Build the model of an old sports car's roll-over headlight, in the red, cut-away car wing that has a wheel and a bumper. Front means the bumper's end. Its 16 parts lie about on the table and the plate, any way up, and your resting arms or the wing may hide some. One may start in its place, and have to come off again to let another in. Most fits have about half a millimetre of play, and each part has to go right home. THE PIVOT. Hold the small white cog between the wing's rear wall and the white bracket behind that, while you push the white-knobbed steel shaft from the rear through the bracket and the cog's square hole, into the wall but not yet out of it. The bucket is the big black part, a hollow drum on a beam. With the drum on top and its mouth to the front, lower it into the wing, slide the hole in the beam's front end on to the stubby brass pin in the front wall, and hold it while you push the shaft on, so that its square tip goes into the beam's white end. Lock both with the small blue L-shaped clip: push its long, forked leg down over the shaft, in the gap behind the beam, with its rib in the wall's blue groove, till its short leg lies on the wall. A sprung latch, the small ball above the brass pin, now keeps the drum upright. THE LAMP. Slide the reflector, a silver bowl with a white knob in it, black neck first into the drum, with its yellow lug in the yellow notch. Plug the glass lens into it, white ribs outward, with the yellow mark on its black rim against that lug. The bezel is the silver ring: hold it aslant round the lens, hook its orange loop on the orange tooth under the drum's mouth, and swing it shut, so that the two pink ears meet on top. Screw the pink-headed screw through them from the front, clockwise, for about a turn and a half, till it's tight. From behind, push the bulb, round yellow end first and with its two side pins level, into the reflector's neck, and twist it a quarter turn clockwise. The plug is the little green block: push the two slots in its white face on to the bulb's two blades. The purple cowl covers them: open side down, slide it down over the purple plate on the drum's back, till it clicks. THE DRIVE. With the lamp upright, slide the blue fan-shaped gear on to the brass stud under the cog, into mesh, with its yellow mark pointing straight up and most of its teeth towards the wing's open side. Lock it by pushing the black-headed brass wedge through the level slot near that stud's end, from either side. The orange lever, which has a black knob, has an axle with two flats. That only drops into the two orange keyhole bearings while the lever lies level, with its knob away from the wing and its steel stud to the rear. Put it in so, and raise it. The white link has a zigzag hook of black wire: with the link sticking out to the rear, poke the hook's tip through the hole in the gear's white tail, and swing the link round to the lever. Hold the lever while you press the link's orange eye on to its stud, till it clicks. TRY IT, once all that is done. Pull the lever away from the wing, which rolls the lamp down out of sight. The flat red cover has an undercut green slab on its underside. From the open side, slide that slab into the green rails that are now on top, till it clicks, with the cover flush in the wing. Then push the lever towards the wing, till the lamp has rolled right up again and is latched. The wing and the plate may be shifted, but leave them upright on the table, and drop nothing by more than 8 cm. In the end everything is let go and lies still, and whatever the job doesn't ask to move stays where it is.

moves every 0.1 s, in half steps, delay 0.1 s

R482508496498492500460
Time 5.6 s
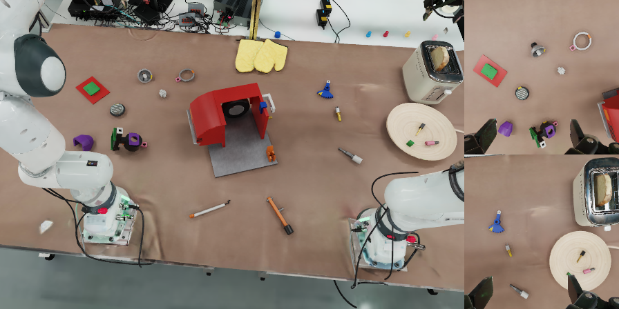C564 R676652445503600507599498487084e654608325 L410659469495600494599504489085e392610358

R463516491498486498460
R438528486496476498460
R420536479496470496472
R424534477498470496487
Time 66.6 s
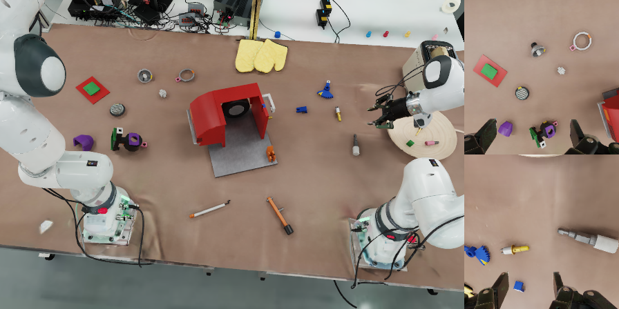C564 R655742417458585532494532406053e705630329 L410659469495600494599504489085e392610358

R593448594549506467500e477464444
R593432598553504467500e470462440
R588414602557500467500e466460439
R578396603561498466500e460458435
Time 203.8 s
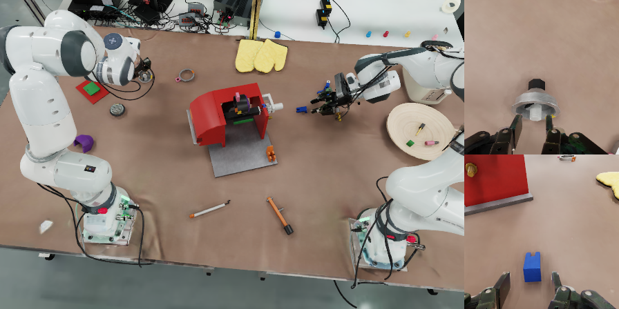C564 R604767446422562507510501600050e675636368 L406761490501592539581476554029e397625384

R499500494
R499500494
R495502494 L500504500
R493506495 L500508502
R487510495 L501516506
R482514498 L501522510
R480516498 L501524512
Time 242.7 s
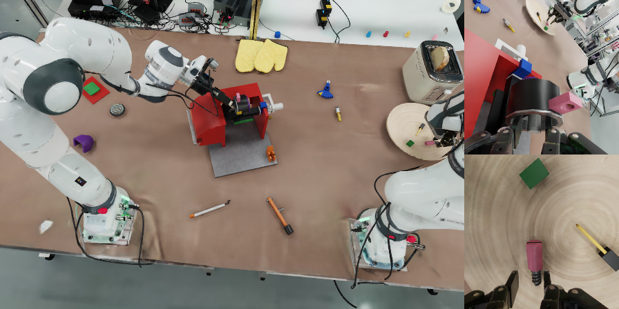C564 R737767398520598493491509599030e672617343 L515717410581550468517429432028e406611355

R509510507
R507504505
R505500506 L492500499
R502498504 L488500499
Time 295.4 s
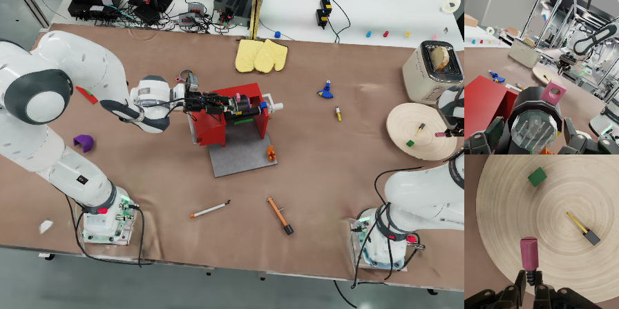C564 R738750399521598493490509599012e667612332 L512715412597521508518452414072e402609349

L488502497
L488502497
L488502497
L488502497
L476500496
L463496495
L440490498
L415482496
L398474507505498510513
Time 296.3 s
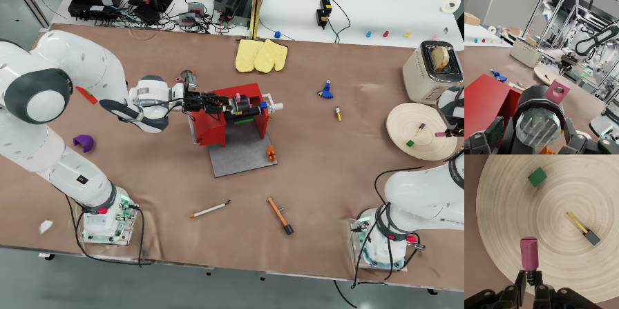C564 R738750399521598493490509599012e667612332 L510716413597521509518451415072e401609348

L389466518511492515513
L413466510511492515511
L417480518512492517500
L420496528510494519500
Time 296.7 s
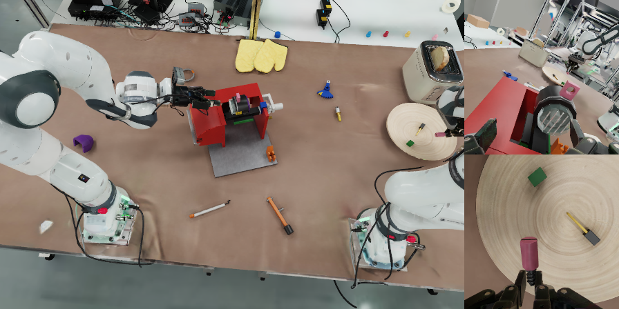C564 R738750399521598493490509599012e667612332 L499713418596525513523455414085e396608344

L417508540510494519500
L414520552508494519500
L417526558508494517500
L419530562510494517500
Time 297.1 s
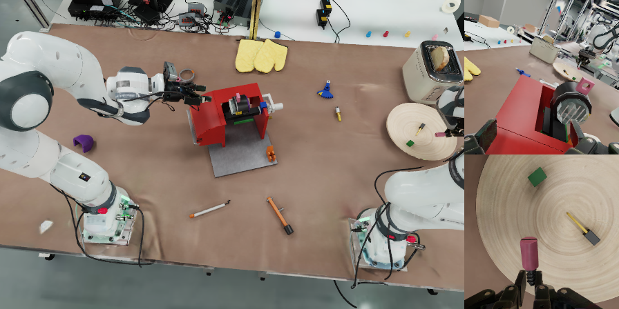C564 R738750399521598493490509599012e667612332 L490715424594531517529460413085e394607342

L440526548507496513500
L445534551507498515500
L443544556508500517500
L436552566510500517500
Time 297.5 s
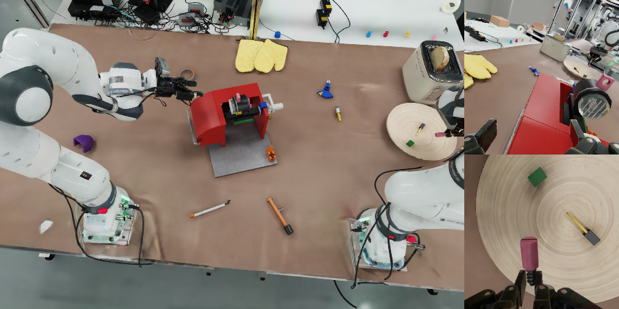C564 R738750399521598493490509599012e667612332 L481717432592534521534463414085e393607344

L447546555509500515500
L445550557507500515500
L445552557507500515500
L438554564510500517500
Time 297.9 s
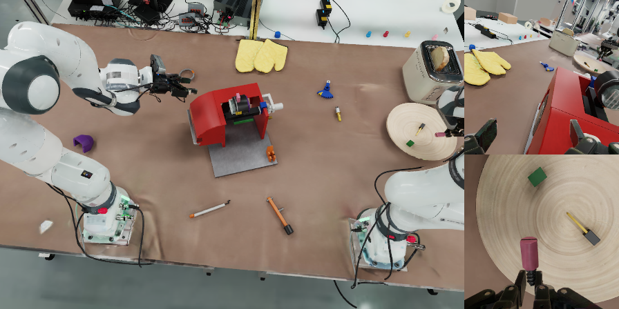C564 R738750399521598493490509599012e667612332 L474723441589539524537467413085e394609350

L447544551507500513500
L445548553507500515500
L445550555507500515500
L437554562508500517500
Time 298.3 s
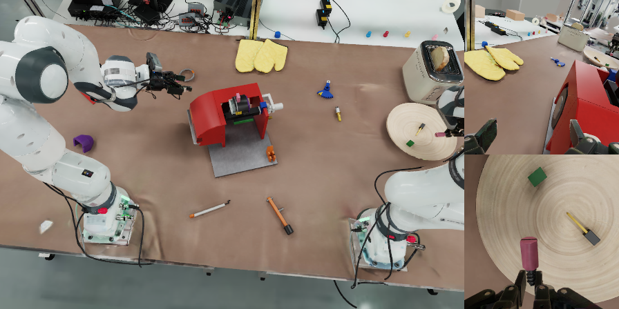C564 R738750399521598493490509599012e667612332 L468728448587542526540470413085e395610356

L446546549507502515500
L445550551507502515500
L443552554507502515500
L437558560508502517500
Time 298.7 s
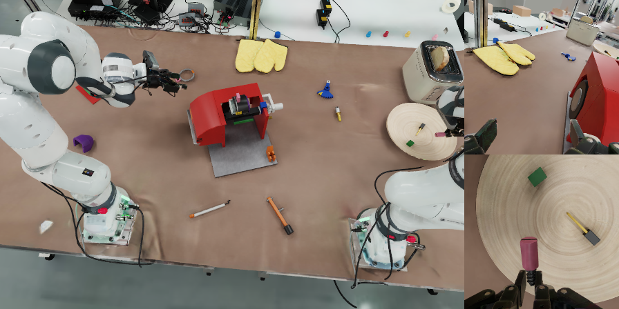C564 R738750399521598493490509599012e667612332 L461734455585545528543474413085e396613363

L446548549507502515500
L445552551505502516500
L443554554506502518500
L437560558508500519500
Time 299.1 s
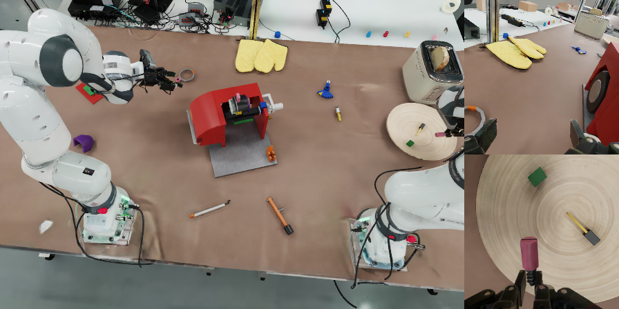C564 R738750399521598493490509599012e667612332 L455740463582548530545477413085e397616370

L446548547507500515500
L446552547508502517500
L444556549506502520500
L437562556506502522500
